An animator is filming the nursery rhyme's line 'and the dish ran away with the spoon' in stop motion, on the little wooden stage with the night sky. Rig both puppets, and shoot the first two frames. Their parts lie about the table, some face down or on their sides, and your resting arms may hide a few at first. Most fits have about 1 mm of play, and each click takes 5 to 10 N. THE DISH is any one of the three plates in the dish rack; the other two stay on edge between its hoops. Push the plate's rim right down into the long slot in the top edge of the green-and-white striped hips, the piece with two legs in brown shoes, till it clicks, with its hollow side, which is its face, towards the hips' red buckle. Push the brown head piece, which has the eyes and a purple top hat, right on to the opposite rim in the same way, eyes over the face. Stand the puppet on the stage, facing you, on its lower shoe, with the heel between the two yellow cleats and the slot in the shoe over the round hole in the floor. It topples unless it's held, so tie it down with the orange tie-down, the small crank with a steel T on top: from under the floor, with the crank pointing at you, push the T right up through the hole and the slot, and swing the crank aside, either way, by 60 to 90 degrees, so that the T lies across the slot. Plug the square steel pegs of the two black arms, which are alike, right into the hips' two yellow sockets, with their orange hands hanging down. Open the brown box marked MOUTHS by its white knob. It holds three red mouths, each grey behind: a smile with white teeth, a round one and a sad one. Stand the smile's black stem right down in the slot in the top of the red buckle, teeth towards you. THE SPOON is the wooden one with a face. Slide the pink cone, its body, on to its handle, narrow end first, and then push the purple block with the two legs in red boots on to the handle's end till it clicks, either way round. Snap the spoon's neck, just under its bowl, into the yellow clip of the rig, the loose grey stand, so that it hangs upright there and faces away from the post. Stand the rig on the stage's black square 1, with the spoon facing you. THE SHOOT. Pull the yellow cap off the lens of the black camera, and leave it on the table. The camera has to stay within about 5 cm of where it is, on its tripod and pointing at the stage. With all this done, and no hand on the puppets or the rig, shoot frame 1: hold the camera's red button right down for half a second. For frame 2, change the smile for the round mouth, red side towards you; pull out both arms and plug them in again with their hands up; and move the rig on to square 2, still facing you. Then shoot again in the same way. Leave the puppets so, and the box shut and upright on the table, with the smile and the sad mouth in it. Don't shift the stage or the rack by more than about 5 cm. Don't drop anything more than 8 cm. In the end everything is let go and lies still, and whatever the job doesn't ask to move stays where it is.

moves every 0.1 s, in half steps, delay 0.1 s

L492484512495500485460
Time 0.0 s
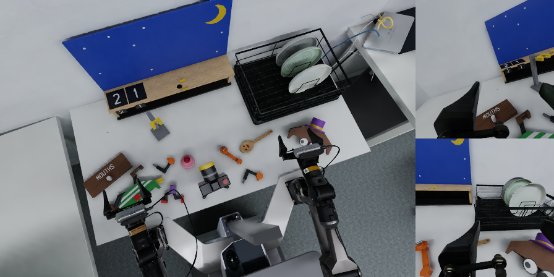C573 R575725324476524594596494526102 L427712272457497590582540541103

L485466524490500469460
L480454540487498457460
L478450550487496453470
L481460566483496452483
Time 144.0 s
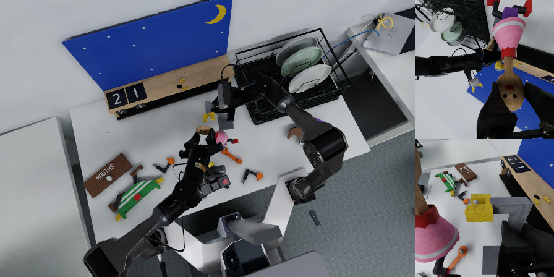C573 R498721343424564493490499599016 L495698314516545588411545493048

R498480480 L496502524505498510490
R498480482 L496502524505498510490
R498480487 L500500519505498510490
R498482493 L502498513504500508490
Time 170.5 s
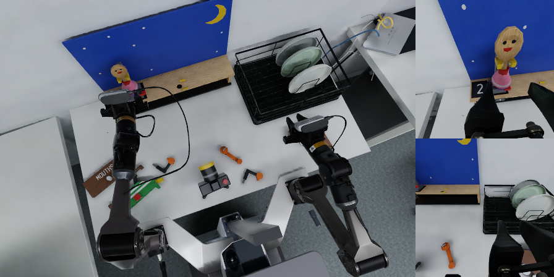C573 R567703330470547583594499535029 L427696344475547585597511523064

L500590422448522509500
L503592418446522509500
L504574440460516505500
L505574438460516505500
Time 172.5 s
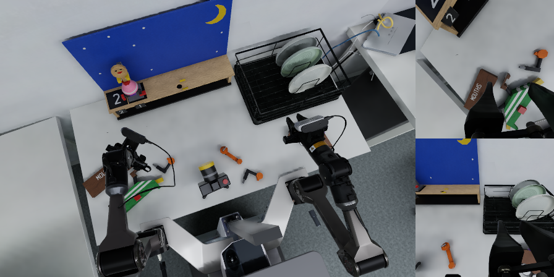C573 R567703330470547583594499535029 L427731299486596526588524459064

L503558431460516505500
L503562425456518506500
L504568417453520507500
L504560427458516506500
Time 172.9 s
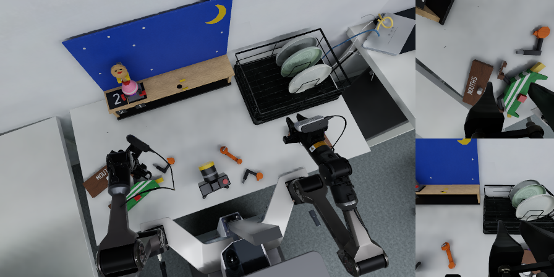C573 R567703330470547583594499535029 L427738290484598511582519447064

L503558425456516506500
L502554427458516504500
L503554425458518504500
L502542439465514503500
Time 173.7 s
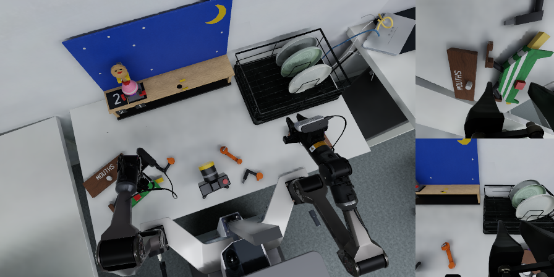C573 R567703330470547583594499535029 L427747278478597490573510433064

L500530451474506502500
L501528454474506502500
L501526454474506502500
L501526454474508502500
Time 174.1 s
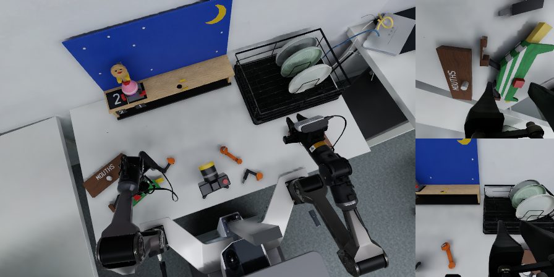C573 R567703330470547583594499535029 L427749276477596486572507431064

L501522456476506502500
L501518460478504501500
L500516464480502502500
L501514466483502500500
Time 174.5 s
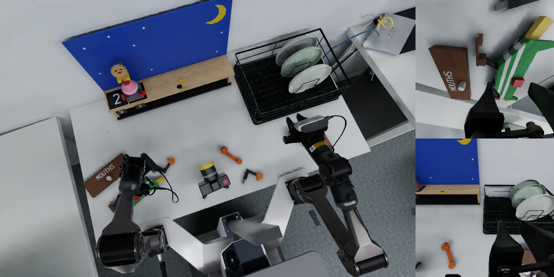C573 R567703330470547583594499535029 L427750274476596483571505429064

L501514466483502500500
L501514466483502500500
L501512473485502501500
L499506485491502501500
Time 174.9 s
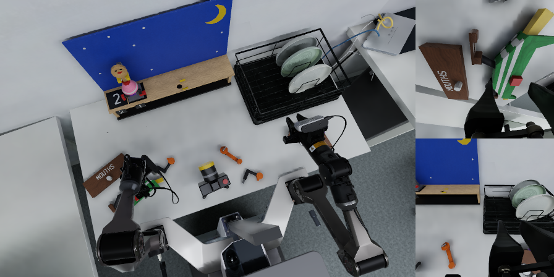C573 R567703330470547583594499535029 L427751272476595479570502429064

L500502494
hold
hold
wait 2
L495520496500500500518
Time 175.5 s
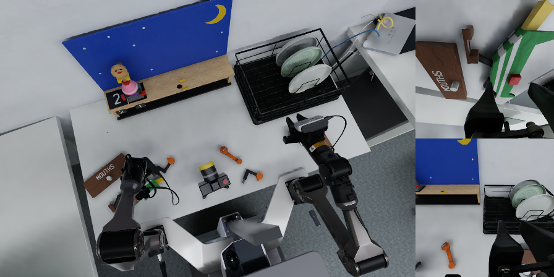C573 R567703330470547583594499535029 L427752270475594476570500428064

L492534493500500500518
L491538495500500500509
L492534499
L490530503
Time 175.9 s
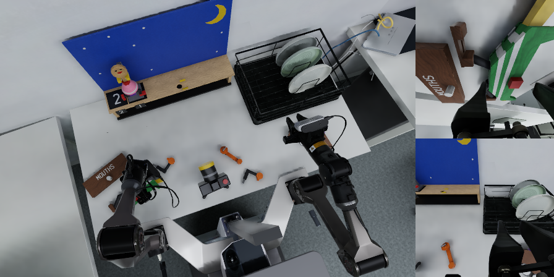C573 R567703330470547583594499535029 L427756268475593474569498427081

L490528503506498500500
L490524503506498500500
L492518504506498500500
L494516504506498500500
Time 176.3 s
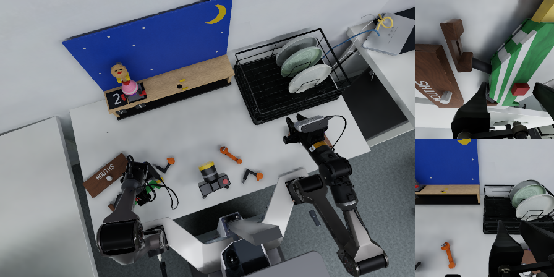C573 R567703330470547583594499535029 L426760267475593474568498427081

L494518504
L492520504
L494516506
L495510507
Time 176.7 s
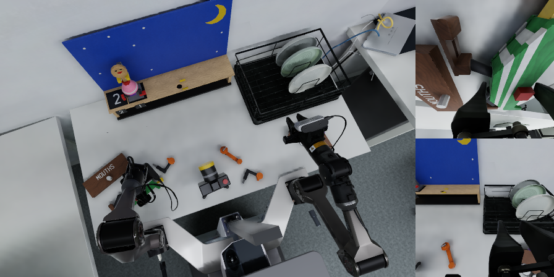C573 R567703330470547583594499535029 L425763267475593475568498427081

L497504508
L497502508
L497502508
L497502508
L498502506
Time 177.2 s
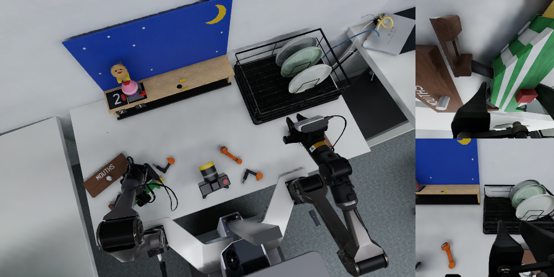C573 R567703330470547583594499535029 L425763267475594475568499427081

L499502504
hold
hold
hold
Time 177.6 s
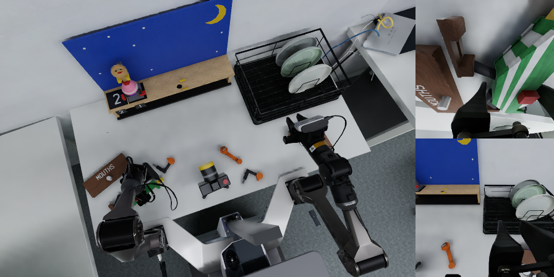C573 R567703330470547583594499535029 L424764267475594477569500428081

hold
L500500500498500499460
L500500500498500499460
L500500500500500500460
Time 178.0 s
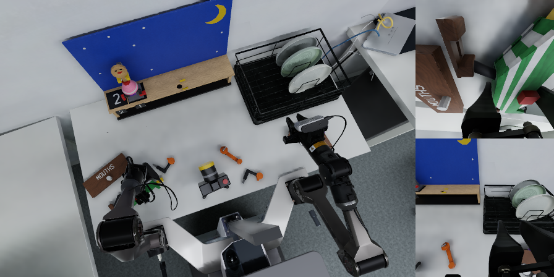C573 R567703330470547583594499535029 L424764267475594476569500428063

L500498500500500500460
L500498500500500500460
L500498500500500500460
hold
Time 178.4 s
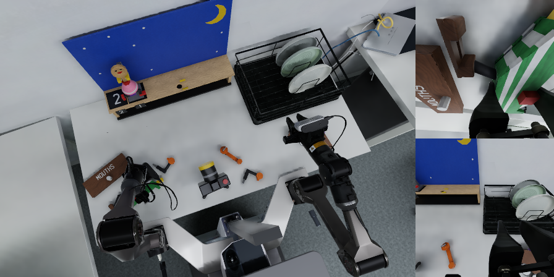C573 R567703330470547583594499535029 L424764267475594476569500428058

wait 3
R482500504504490489500 L500472500
R466500507506478477500 L500446500
R452496511511470470500 L507434511505488498490
R448488516516468467500 L514434520511476493490
R447480518518468466500 L522452529517464489490
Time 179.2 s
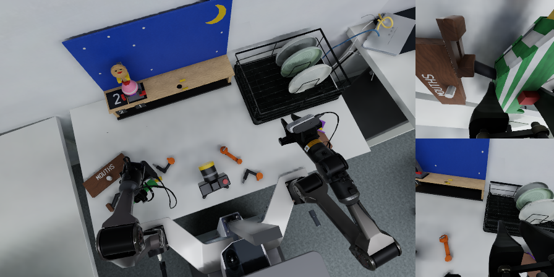C573 R562705331466551579588487546029 L424757268475594477570501429058

R445476517519468469500 L527464537521458488490
R445478517519466469500 L531474545522454486490
R443478516518466468500 L532476549522454486490
R442480514518464466500 L534474554522454485490
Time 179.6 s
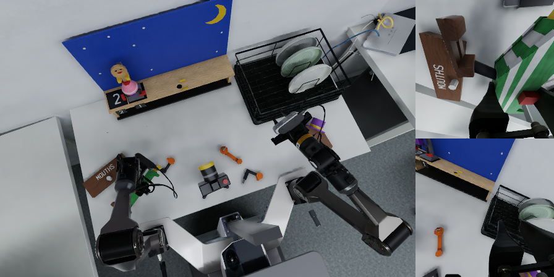C573 R554704334462552576572465560029 L428751275487598483586503448058

R440480513518462468500 L535476557520454484490
R442480514518462468500 L540476563519454481490
R440480513518462466500 L543478566519454481490
R438480512518464468500 L546476569518454479490
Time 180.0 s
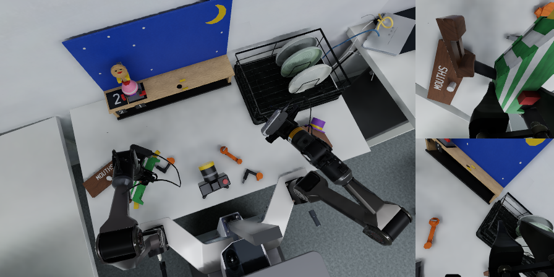C573 R546704336458555572553450569029 L433748284496600491595501468058

R439482510518464468505 L551476573518454479490
R445482512516464467500 L553474578517456476490
R447484513516464467500 L559474580517458474490
R461486508512474477500 L545480560513470481490
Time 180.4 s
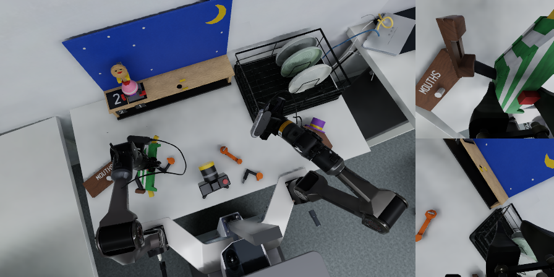C573 R536703339455559567524436573034 L440745296509600501599491495058

R463490504510476478500 L547478559511472481490
R460488505510476478500 L551476567512470479490
R465488505509478480500 L547478559511474481490
R462488506509478480500 L552476563512474479490
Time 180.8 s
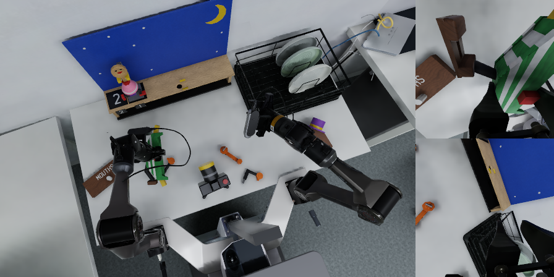C573 R531703340454562564508432572034 L445743303517598506598483508058

R460490505508476477500 L557474569512472477490
R463490504509478480500 L552476565512474479490
R477490500506486489500 L557474569512474477490
R488490498503494497500 L562470571513472475490
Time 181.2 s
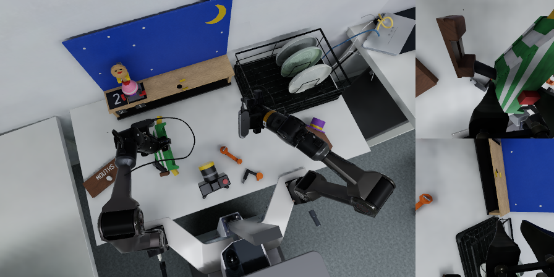C573 R525703341455566560489429569034 L453740312527596512593471522058

R492490497 L557472567512474477490
R495490496 L561468568511474474490
R495490496 L565466569510474472490
R496488499 L560466564509476475490
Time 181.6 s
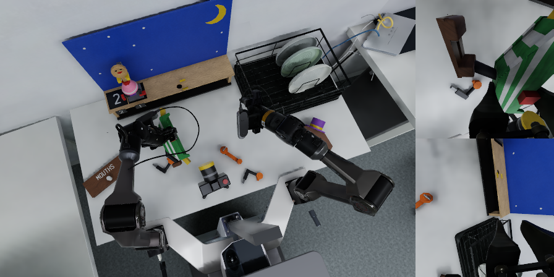C573 R525703341455566560488429569034 L461738320534592518587461532058

R496490499 L564462565509474474490
R498492499 L568458566511474470490
L560460559510476472490
L563456562511476470490
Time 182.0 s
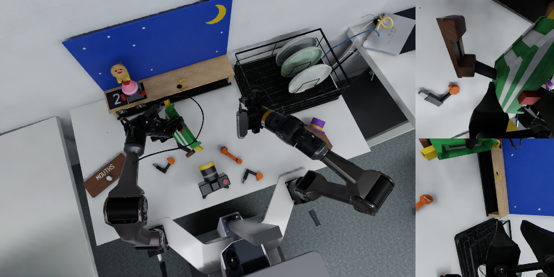C573 R524702341454565560489429569034 L469735328543587524576450542058

L567452564509474469490
L559454557510478472490
L560448557509476469490
L562442558509476467490
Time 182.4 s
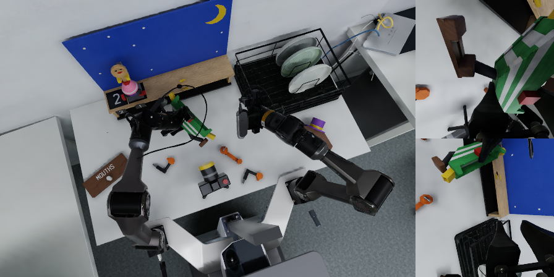C573 R524702341454565560489429569034 L479730336552579532562439550058

L554446553508478471490
L552442550509478469490
L549440547509480469490
L547440546509480469490
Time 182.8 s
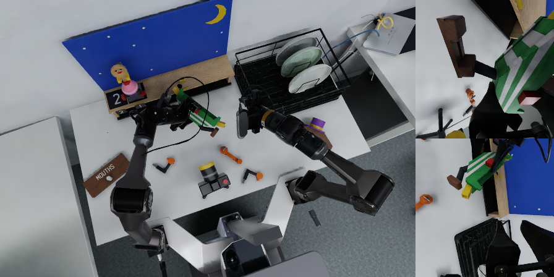C573 R524702341454565560489428569034 L485726342558572538548432555058

L536450536508486477490
L529452531507486481490
L526456528506488483490
L525454526508488482490
